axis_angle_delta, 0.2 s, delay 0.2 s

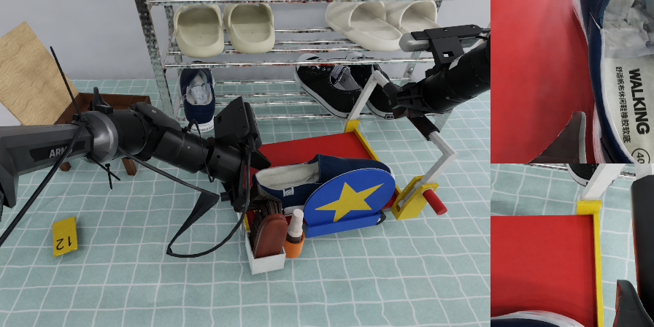R 450 -240 205, 56 10 -82, 19 -98 1, 26. L 350 8 131, 8 -78 -62, -99 -11 1, 81. Camera 6 48 538, 69 0 -72, -1 -100 -1

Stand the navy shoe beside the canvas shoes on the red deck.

right position: 0.0 -0.2 -0.1; rotation: -0.78 0.32 -0.54 0.3; gripper: 2.6
left position: 0.2 2.8 7.2; rotation: 0.25 0.23 0.94 11.6; gripper: 8.2
